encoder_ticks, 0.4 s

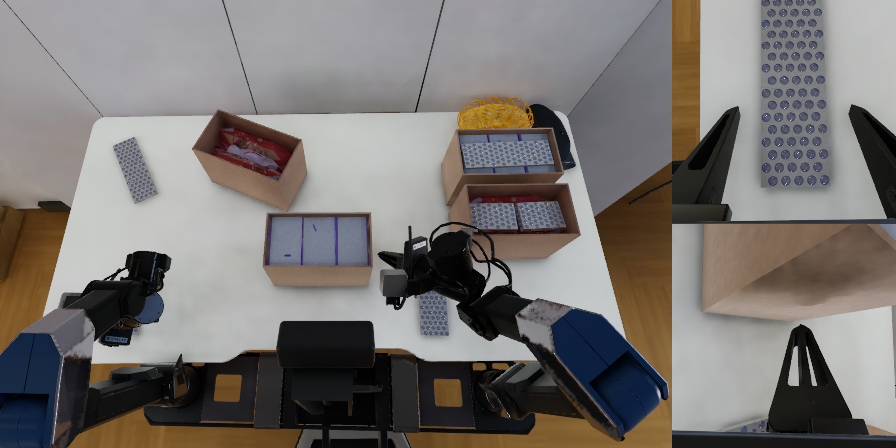R joints 36 90 -24 -32 18 -61, 243 -94 83, 47 70 -54, 77 -1 64, 0. L joints 0 81 -26 34 46 -89, 119 450 40, 1 71 -71, 100 -1 0, 80. Camera -12 -16 861, 38 2 -92, 2 -100 -2
2453,3072,1780,1688,2256,1354,0,2051,2968,1750,2433,2576,1038,80

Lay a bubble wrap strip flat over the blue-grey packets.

2453,3072,1780,1688,2256,1354,0,2052,2986,1781,2383,2576,1036,80
